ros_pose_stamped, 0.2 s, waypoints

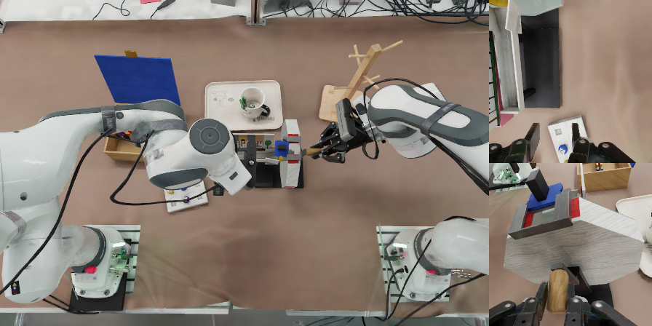R 282 -181 205, -12 67 -73, 98 -1 -17, 23. L 195 107 227, 8 2 -100, -100 1 -8, 38. Camera -43 27 1046, 32 1 -95, 0 -100 -1
right_pose: {position: {x: 0.2816, y: -0.1805, z: 0.2045}, orientation: {x: -0.683, y: -0.631, z: -0.197, w: 0.310}}
right_gripper: {position: 0.0234}
left_pose: {position: {x: 0.1947, y: 0.1074, z: 0.2273}, orientation: {x: -0.702, y: 0.711, z: -0.022, w: 0.036}}
left_gripper: {position: 0.0376}

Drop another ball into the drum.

right_pose: {position: {x: 0.2788, y: -0.1811, z: 0.2077}, orientation: {x: -0.685, y: -0.628, z: -0.198, w: 0.312}}
right_gripper: {position: 0.0003}
left_pose: {position: {x: 0.1838, y: 0.1593, z: 0.1970}, orientation: {x: -0.699, y: 0.714, z: -0.030, w: 0.032}}
left_gripper: {position: 0.0379}
